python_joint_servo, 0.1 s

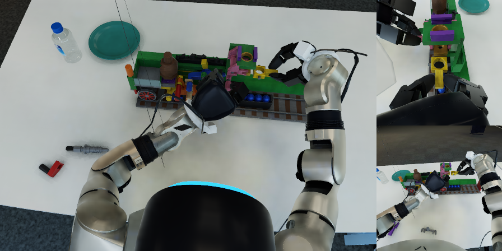R joints -62 -33 22 43 -17 28 41, 431 -140 160, -3 70 -72, 100 1 -3, 13, tips -14 70 130, -14 91 128, -51 38 63. L joints -37 20 -52 10 86 17 26, 382 -34 152, 87 -23 -45, 5 -84 54, 12, tips 3 70 124, 4 89 130, 43 37 57. Camera -4 10 699, 44 6 -90, 14 -99 0
right.servo_j([-1.082, -0.568, 0.391, 0.745, -0.295, 0.495, 0.723])
right.gripper.move(0.013)
right.move_thumb(-0.014, 0.070, 0.130)
right.move_index(-0.014, 0.091, 0.128)
right.move_middle(-0.051, 0.038, 0.063)
left.servo_j([-0.645, 0.348, -0.905, 0.172, 1.499, 0.290, 0.453])
left.gripper.move(0.012)
left.move_thumb(0.003, 0.070, 0.124)
left.move_index(0.004, 0.089, 0.130)
left.move_middle(0.043, 0.037, 0.057)

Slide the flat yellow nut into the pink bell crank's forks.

right.servo_j([-1.108, -0.562, 0.389, 0.741, -0.297, 0.496, 0.715])
right.gripper.move(0.000)
right.move_index(-0.014, 0.092, 0.128)
left.gripper.move(0.000)
left.move_index(0.004, 0.090, 0.130)
